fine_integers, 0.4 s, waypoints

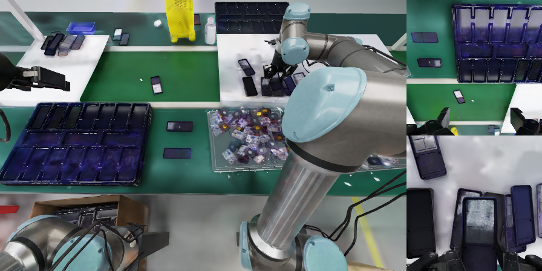R 694 -339 134, 1 -14 -99, 2 -99 14, 52. L 374 370 436, 49 1 -87, -1 100 0, 88. Camera 77 2 762, 46 0 -89, 0 -100 0
69399,-33916,13413,30041,301,134,5177,37448,36982,43551,-132,26260,67,8759

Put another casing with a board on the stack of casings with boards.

62120,-16067,13985,29084,9657,-320,1206,37449,36983,43555,-133,26259,67,8760
